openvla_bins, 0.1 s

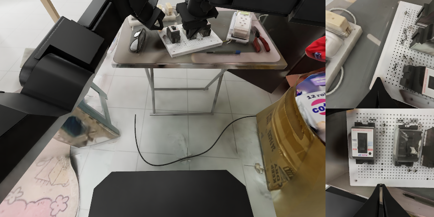R 87 -242 475, -8 29 95, 93 -31 17, 4. L -7 -315 559, 52 4 85, 61 68 -40, 0. Base. Camera 347, -1 -51 -86

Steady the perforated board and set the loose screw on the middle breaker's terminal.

134 124 131 128 130 131 0 128 128 128 128 128 128 0 128 128 128
